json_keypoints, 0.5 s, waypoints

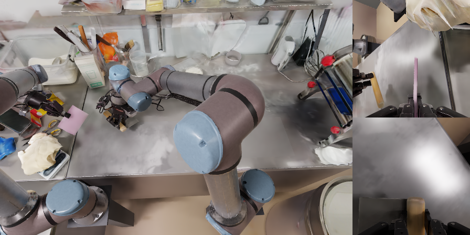R 340 209 101, -16 21 -96, -69 67 26, 28. L 400 472 111, -25 -75 -62, 10 61 -78, 6. Camera -143 -31 923, 53 -3 -85, -6 -100 0
{"right": {"points": [359.2, 184.0, 216.5, 356.5, 192.8, 94.5, 323.1, 225.3, 107.1]}, "left": {"points": [429.9, 561.9, 184.7, 401.3, 480.2, 100.5, 398.7, 464.1, 121.1]}}

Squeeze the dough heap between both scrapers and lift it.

{"right": {"points": [349.0, 183.8, 188.9, 348.6, 191.1, 68.7, 334.2, 205.3, 71.4]}, "left": {"points": [447.3, 539.8, 150.6, 412.0, 452.6, 75.4, 408.8, 441.7, 92.3]}}
